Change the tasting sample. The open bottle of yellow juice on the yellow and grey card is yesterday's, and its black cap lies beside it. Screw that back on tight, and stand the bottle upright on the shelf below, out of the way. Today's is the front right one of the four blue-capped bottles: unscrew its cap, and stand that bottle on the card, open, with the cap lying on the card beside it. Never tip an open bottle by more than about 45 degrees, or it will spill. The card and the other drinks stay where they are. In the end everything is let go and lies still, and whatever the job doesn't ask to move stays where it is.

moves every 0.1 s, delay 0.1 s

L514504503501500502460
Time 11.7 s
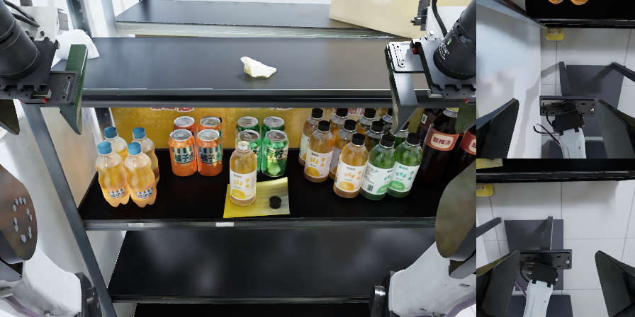C535 R568563360502587549600499498087 L430564360499587549600501500087

L528508505502500504460
L539511507503498506474
L524505505504493505500
L519504506507489505500
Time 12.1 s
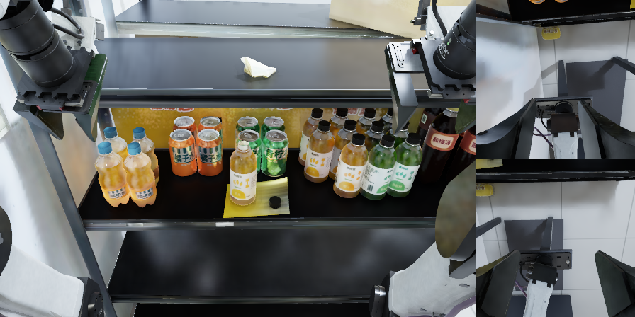C535 R568563360502587549600499498087 L441567361502588547599503490047

L520506508509487505500
L531509507510490506500
L521504507509490504500
L518504508511487504500
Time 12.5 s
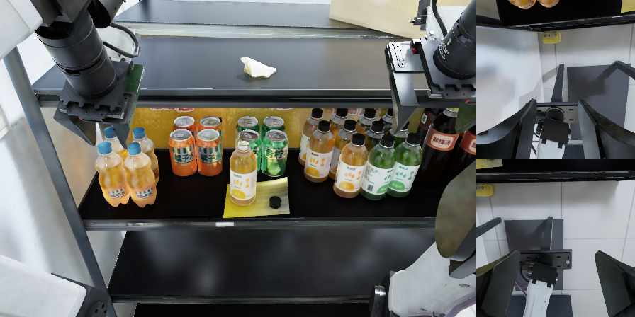C535 R568563360502587549600499498087 L452571361497586550599508491047

L520507508512487504500
L531513507513490505500
L520509508511490503500
L519510509513489503500
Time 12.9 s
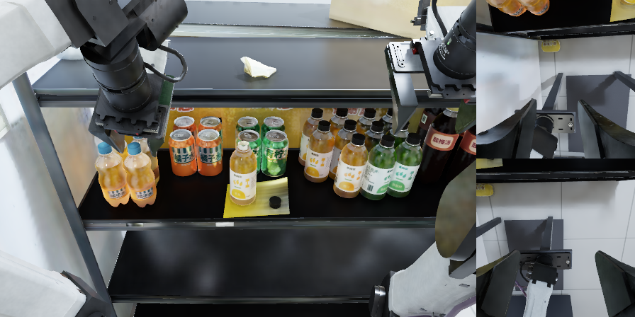C535 R568563360502587549600499498087 L462574361493582557599512494047

L521511509514490502500
L531516506515493503500
L522511508513493502500
L520512509514492501500
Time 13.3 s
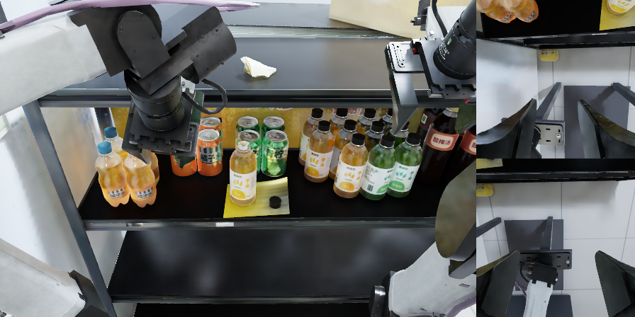C535 R568563360502587549600499498087 L472579361490577563599515497047

L522514508516492500500
L528519506517494501500
L522515506514495501500
L520515508515494500500
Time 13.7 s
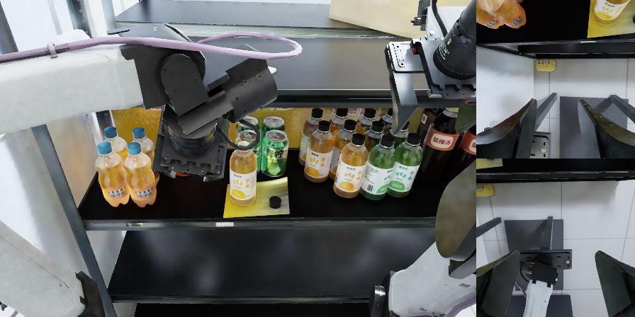C535 R568563360502587549600499498087 L481586360489571570599517499047

L521516509516494499500
L526522508517495500500
L520517507514496501500
L519516510515496499500
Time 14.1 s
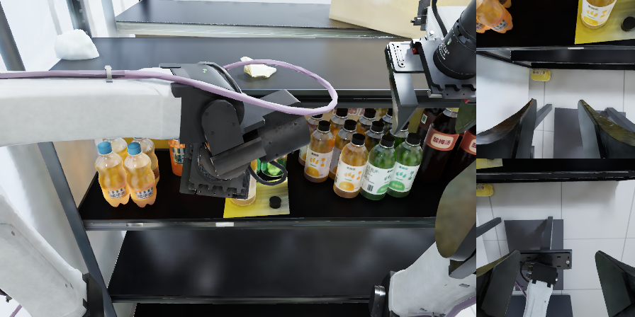C535 R568563360502587549600499498087 L489594360487564576599517502047

L519518512516495498500
L524525512516496499500
L518519511513497500500
L518517514513496499500
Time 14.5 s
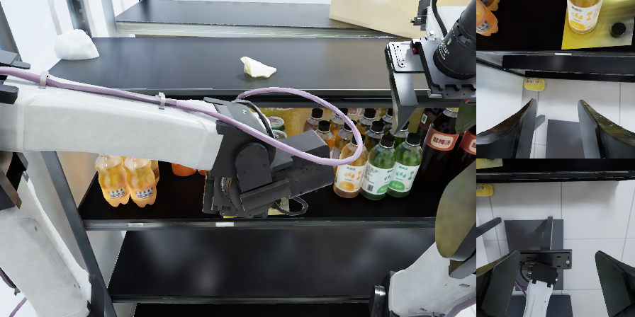C535 R568563360502587549600499498087 L497602362486557581599516506047

L519517518514495497500
L523524520514495498500
L516519515512496500500
L516516519511496499500
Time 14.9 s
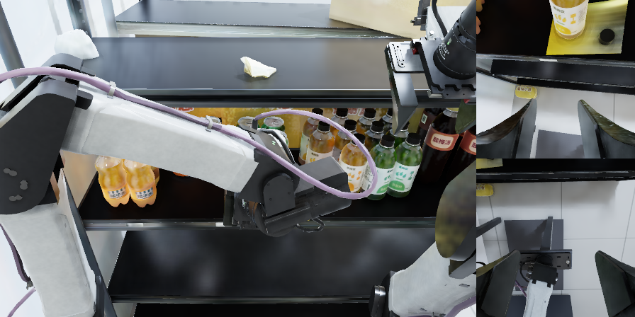C535 R568563360502587549600499498087 L504611366485551585599513510047

L518515523511495498500
L521520528510494498500
L516513524509494499500
L518506530508494496500
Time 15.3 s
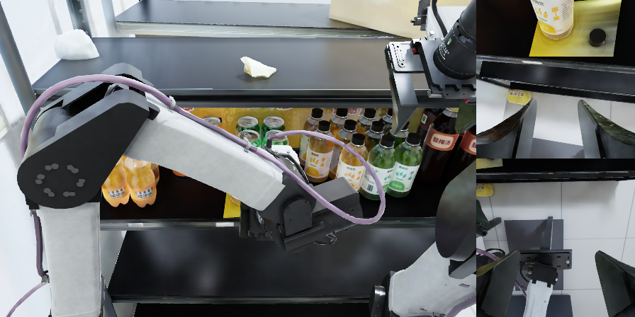C535 R568563360502587549600499498087 L510620370483548586598512513047

L521502535508493495500
L522505539507493495500
L516505532505494498500
L512503527504496499500
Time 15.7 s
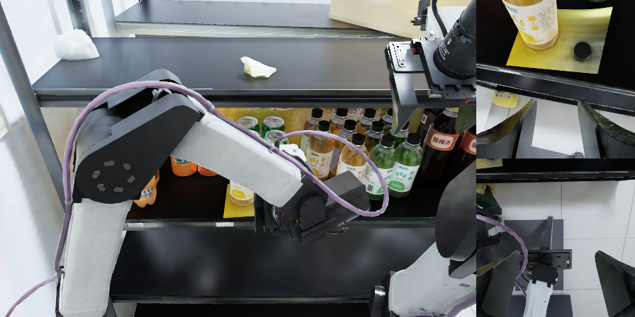C535 R568563360502587549600499498087 L516624378481546586598505519047

L511500524503497500500
L510501524502497500500
L507502522501497501500
L505503518500498501500
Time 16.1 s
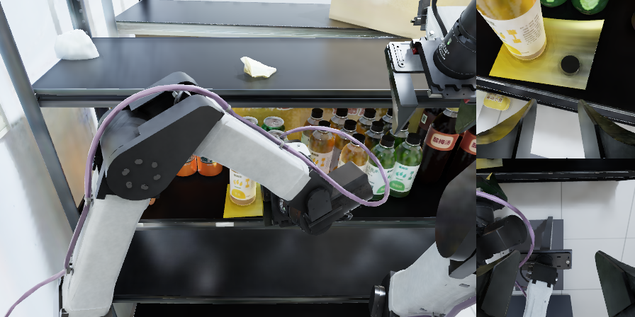C535 R568563360502587549600499498087 L520626385479546587597501523047

L505502515
L505502513500499501500
L505502513
L504503512500498501500
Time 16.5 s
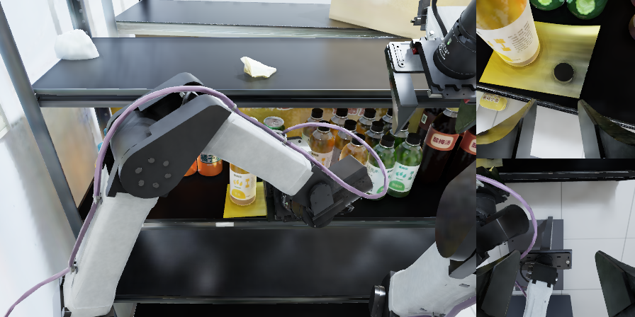C535 R568563360502587549600499498087 L521627388479547586597500524047

L503503513
L502502510
L500501508
L500500506
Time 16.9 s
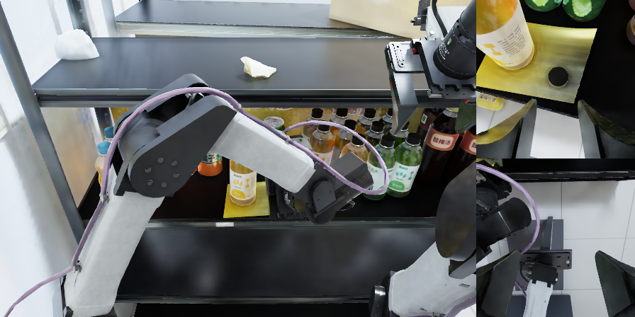C535 R568563360502587549600499498087 L523627390479547586597499524047

L499500505
L499500505
L499500505
L499500505
L498499503
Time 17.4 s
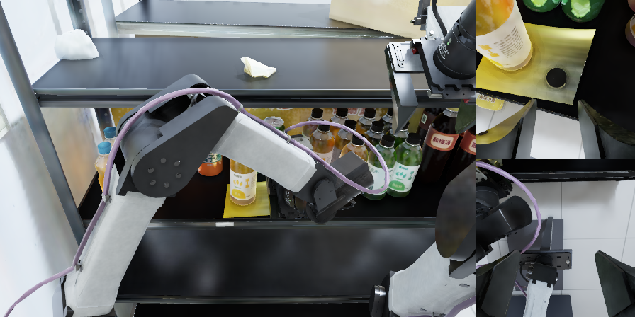C535 R568563360502587549600499498087 L523628391479547585597499525047

L497499501
L497499500
L497499500
L497499500
L498499500
hold
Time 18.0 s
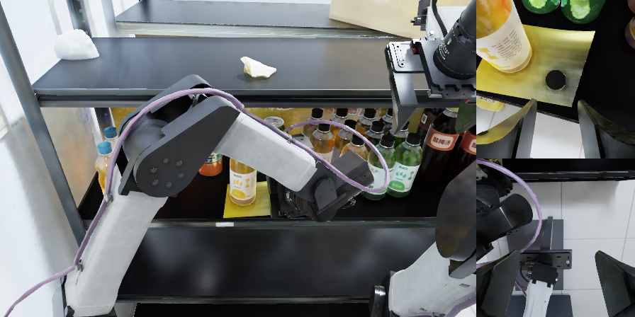C535 R568563360502587549600499498087 L523628392478547586597500525047

hold
hold
hold
L497503510
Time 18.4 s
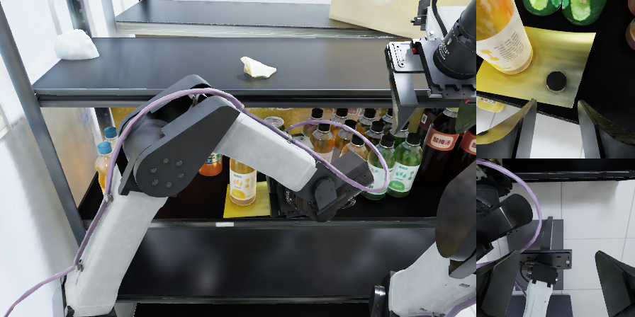C535 R568563360502587549600499498087 L523627392478546586597500525047

L495505519
L494506524
L498505519
L503508513500502497500
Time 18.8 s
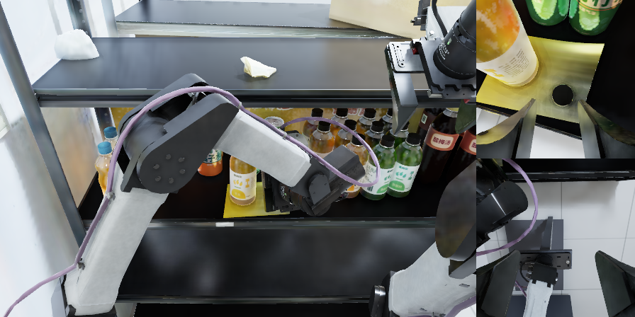C535 R568563360502587549600499498087 L519628397474545585596503527047

L507511508499503497500
L506514507499502497500
L504515507499502497500
L504514504499502496500
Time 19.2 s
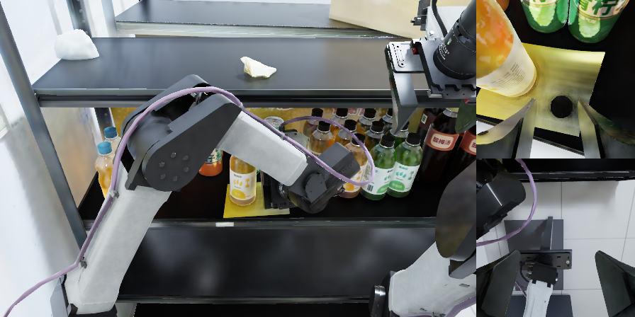C535 R568563360502587549600499498087 L519630400474545586596504527047

L505513502499502495500
L505515499498502496500
L503519498497502497500
L502518497497502498500
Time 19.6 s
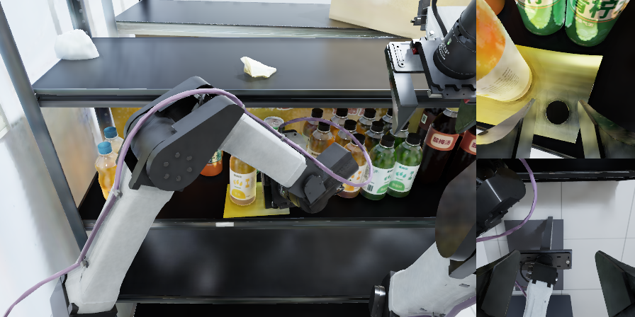C535 R568563360502587549600499498087 L520631402475544586596502527047

L502514497497502497500
L501511497498502497500
L501510497498502497500
L501510497497502497500
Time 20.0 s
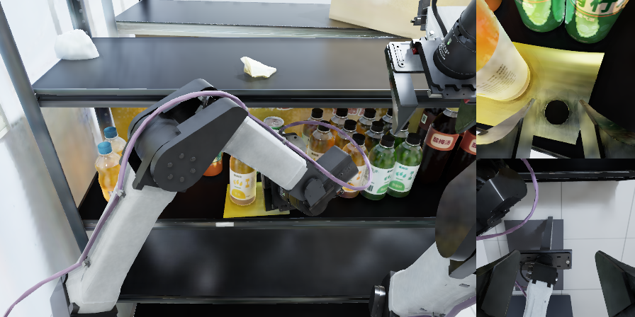C535 R568563360502587549600499498087 L520632402475544586596503527047

L501509497497502497500
L501507497498502498500
L502504498
L502501500
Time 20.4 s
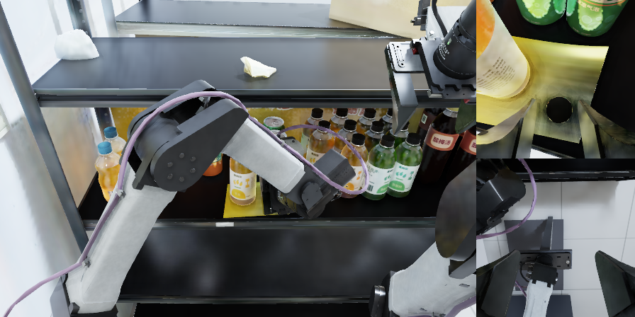C535 R568563360502587549600499498087 L520635401476546585597502526047

L502498500
L501499500
hold
hold
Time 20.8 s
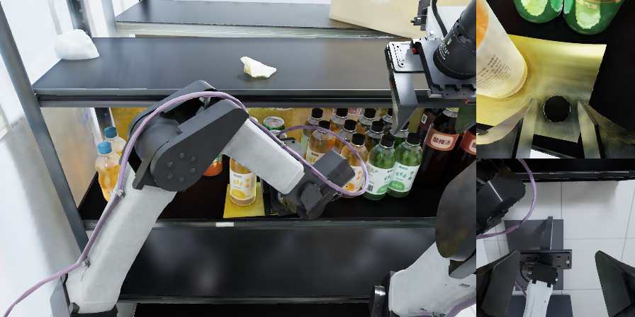C535 R568563360502587549600499498087 L520635401477547586597501525047

hold
R500500500500500500460 L500499500500500500460
R500500500500500500460 L500499500500500500460
R500500500500500500475 L500499500500500500470
L499499500500500500473
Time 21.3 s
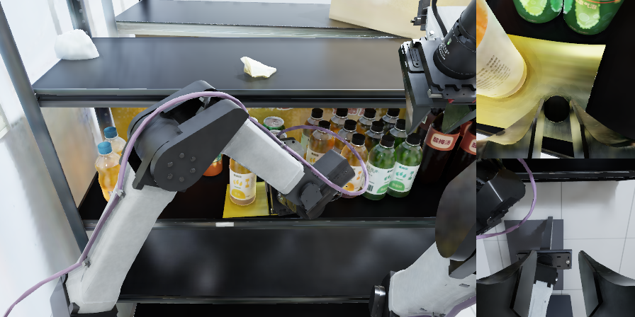C535 R568563360502587549600499498048 L521635401477546586597501525028

L499499500500500500473
L499499500500500500473
hold
R485503504504495505500 L500491500
R471507507508490509500 L500484500
R457508510512485513500 L497471493500500497490
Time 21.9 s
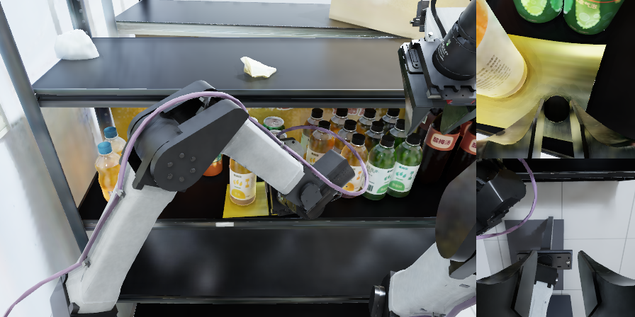C535 R567565360500587548600500500047 L521635401477546586597501525028

R451504512516483515500 L495459486500501494490
R451501514518484516500 L487461476501502486490
R453502515518484517500 L481473468501503479490
R464499513514488513500 L485488473500502481490
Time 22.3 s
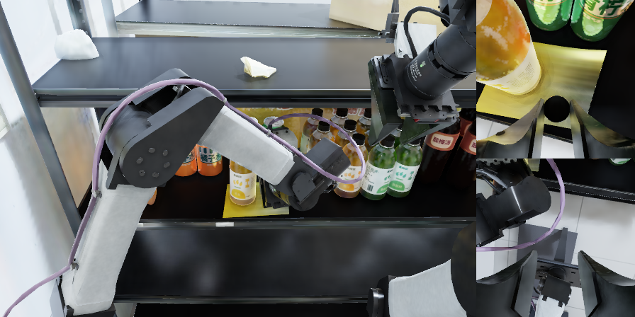C535 R555569361483582554598510515047 L517628399479547586597498524028

R463497513515488514500 L490492479501503476490
R459496513516486515500 L492489483501504471490
R454499509517484517500 L481486483501504467490
R452496508518483518500 L480478490501504464490
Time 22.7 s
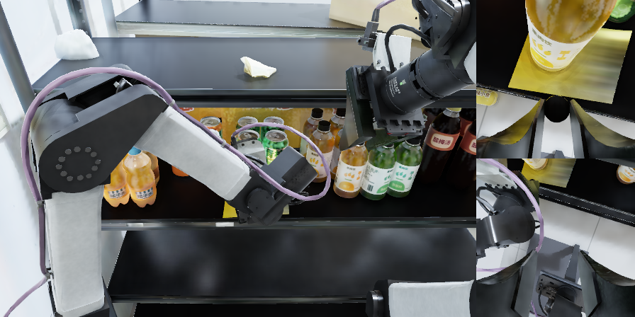C535 R543574364464572559593521532047 L505628387491553584596483521028

R465491508515487514500 L494478500502502471490
R466488508515487514500 L496477501502504471490
R464488507515486515500 L493478499502505471490
R469491504512488513500 L492482497502505475490
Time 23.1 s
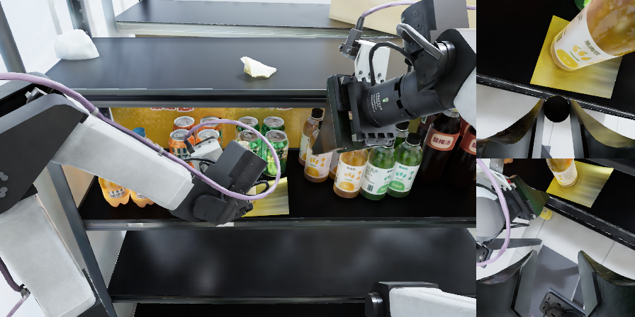C535 R533576365448560561584527546047 L495625384504555584590461521028

R468489502513487514500 L489474499503505474490
R465486503515485515500 L492469498505507472490
R470488501513487513500 L494474497504506476490
R468486501513486514500 L494468495506507476490
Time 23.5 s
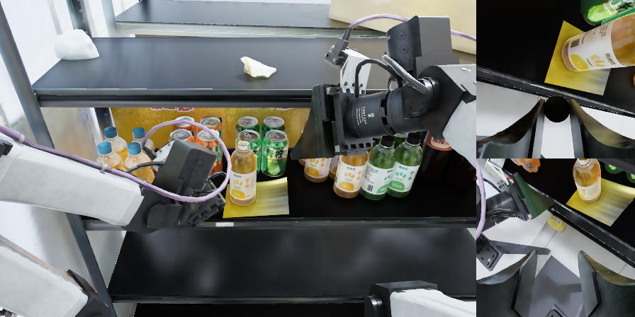C535 R524578365434549558575532558047 L485622383515552584579443522028

R466484502515485516500 L496464492507509474490
R471486501513487513500 L498469492506507478490
R471484500514486514500 L499463490507507477490
R469480501515484515500 L502462485506509476490
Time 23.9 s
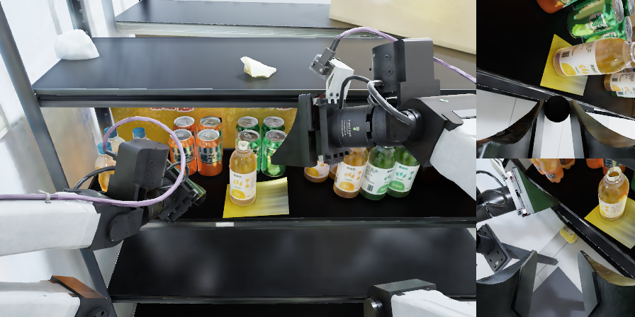C535 R516579365424539553565535568047 L478615381523544587568429518028

R473483499513486513500 L501470484504508479490
R472483499513486513500 L502466482503507479490
R472483499514485513500 L507465479502509479490
R473486499513486512500 L506467479501508481490
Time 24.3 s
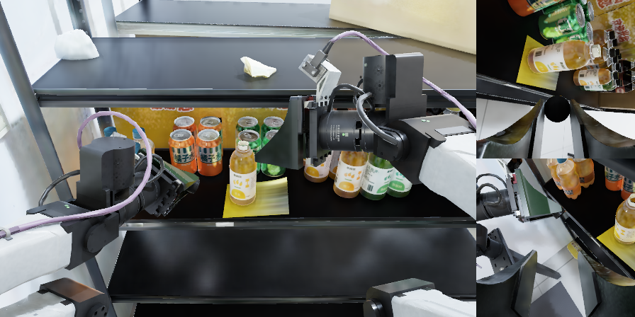C535 R508578365414523545551534579047 L476603378535530589552415508028

R474485498513486512500 L506460480502507480490
R475485498513486512500 L510457479502508481490
R474486497513486513500 L510451480502508480490
R481485496511489510500 L509454485503506483490
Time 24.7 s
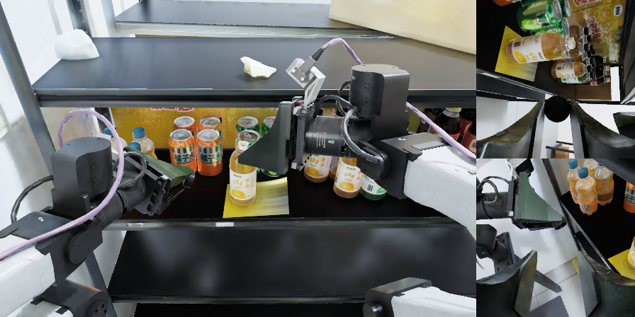C535 R501578365407511536537531587047 L476595372542522588538408505028

R483484495511489510500 L508449487505506484490
R484484495510490509500 L509450487505506485490
R484486493510489509500 L508447487506506485490
R486489494509490508500 L507447488507505486490
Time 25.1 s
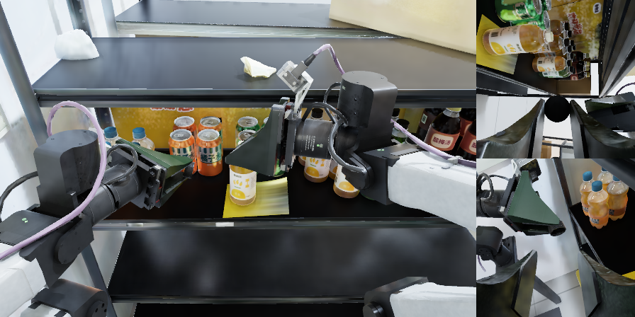C535 R496577365404503527527529592047 L477587369546515587527404503028

R488489494508492507500 L507452489506505487490
R491490494507493506500 L506459490505505489490
R490491493507493506500 L505466491505504491490
R490493494506492506500 L504470492505504493490
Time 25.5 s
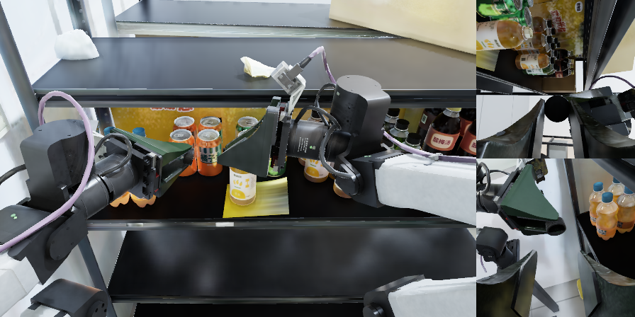C535 R493576364402496521519525595047 L477580368549510587519402501028

R489495493506492506500 L504473493505503495490
R490494493506492506500 L504473494505503495490
R490493492507492506500 L504473494506503495490
R490493492507492506500 L503473494506503495490
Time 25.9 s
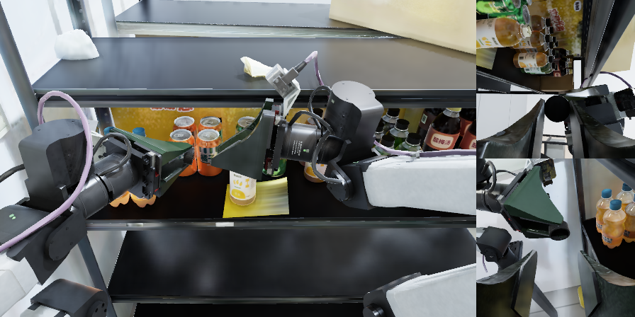C535 R490577363401492514512522597047 L477579368549510587518402501028

R493493493505493504500 L503476494506503496490
R496494494504495503500 L503483496504503497490
R498494495503497502500 L502491498503502498490
R498495497502498502500 L501495499
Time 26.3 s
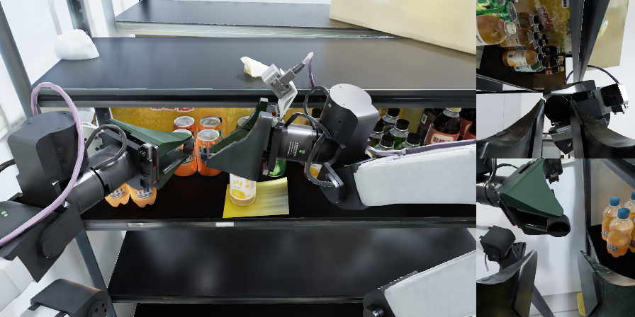C535 R488576362401488508506518598047 L478574366552505586514401497028

R498497498 L500497501
R498498498 L499498501
R499499498
hold
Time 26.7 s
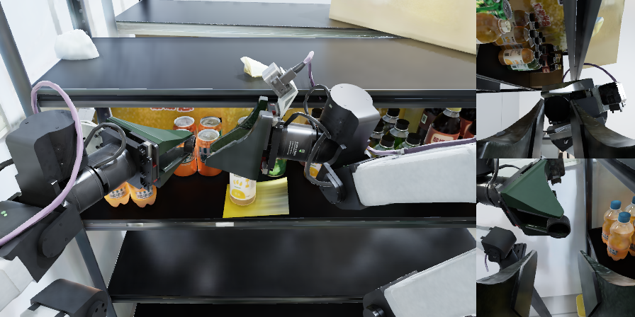C535 R488575362401487507505517598047 L479573366553504585513401496028

hold
L500502501
L500502501
L500503501
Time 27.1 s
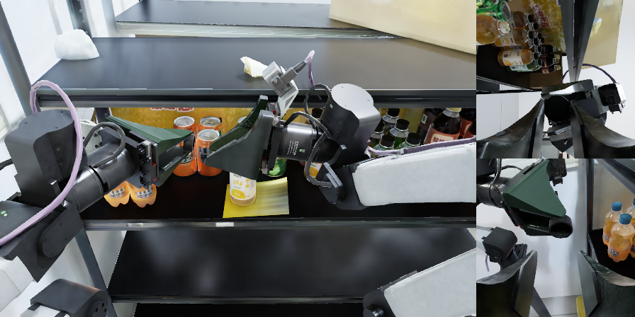C535 R488575361401486506504517598047 L478572366552503585513401495028

L500503501
L500503501
R491496503 L500503500
R482490505 L500503501
R480488507 L500503500
R484486512501504500500 L500503500
R490490513501505500500 L500503500
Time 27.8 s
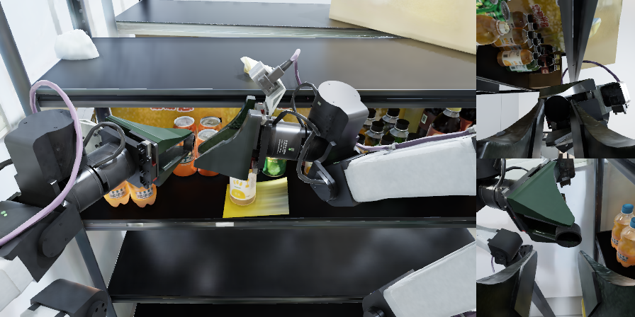C535 R483574360401487502500518598047 L478572366552502585513401495028

R491493513501505500500 L500503500
R490493512501505500500 L500503500
R492492511502504500500 L500503500
R495491510502504501500 L500503500
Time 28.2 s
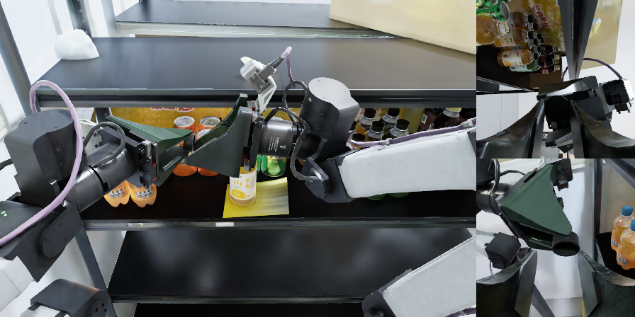C535 R480574361401488503501519598047 L478572366552502585513401495028

R498491510502504501500 L500503500
R498491509502504501500 L500503500
R498491508502504501500 L500502500
R498491508502503501500
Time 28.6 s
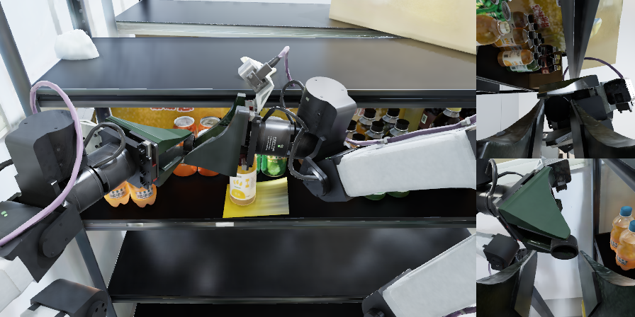C535 R479574361401488504502520598047 L478572366552503585513401495028

R499492507502503500500
R500495505
R500499503
hold
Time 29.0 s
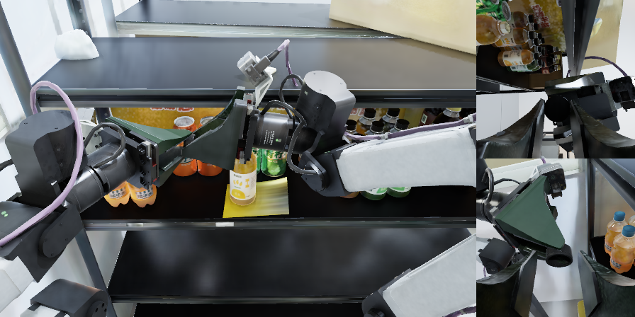C535 R479572363401487506504518598047 L478572366552503585513401495028

hold
R501498499
R501498499
R501497499
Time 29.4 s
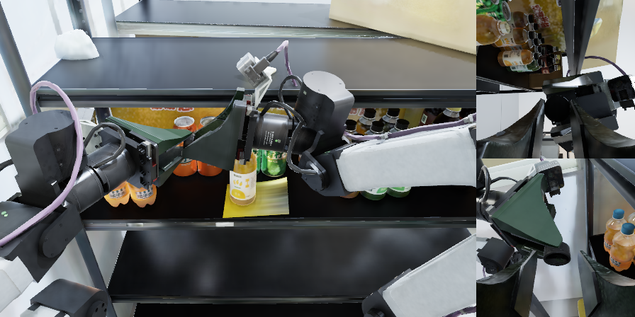C535 R479572363401488507505518598047 L478572366552503585513401495028

R501497499
R501497499
R501498499
R501498499
R501498499501500501460
R500498498501500501460
R500498498501499501470
R501498499501499501473
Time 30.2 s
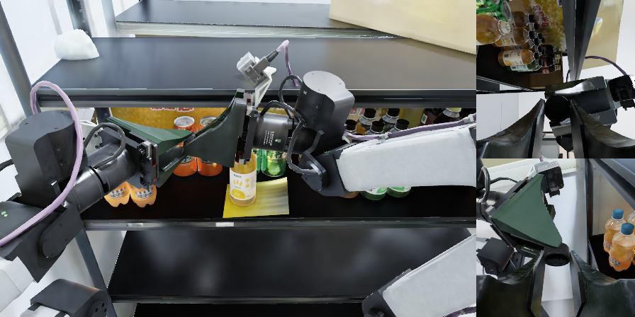C535 R479572364401488507505518598028 L478573366552503585513401495028

R501498499501499501473
R500498498501499501473
R500498497
R500498498
R500498498
R500498498
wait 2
L500501500499500501519
L500501501499500501519
L500501501499500501517
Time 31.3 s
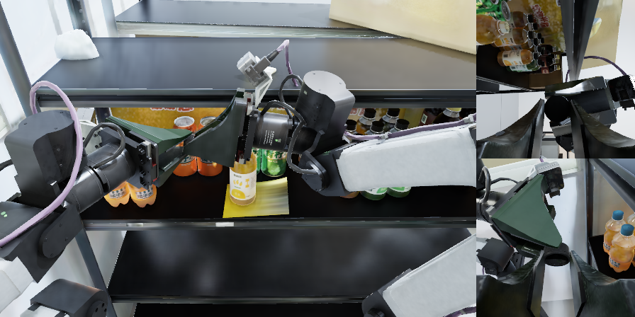C535 R479571363401487506504517598028 L478573366552503585513401495037

R500505501
R500505501
R500505501
R500505501
R500505501
R500505500
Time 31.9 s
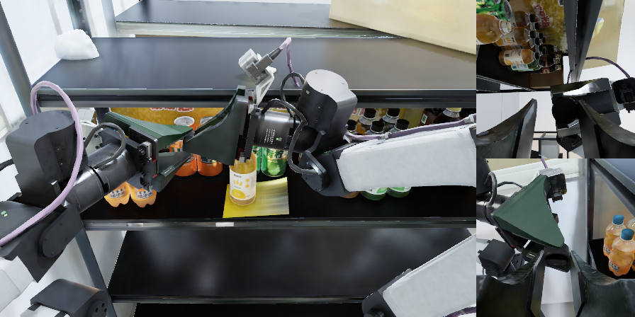C535 R479570363401486506504516599028 L478573366552504585513401496046

R512506499 L498498491500507499500
R524507499 L496497482499515497500
R531509487501497495490 L497496473498523496500
R530507476505492493490 L506493463499530495500
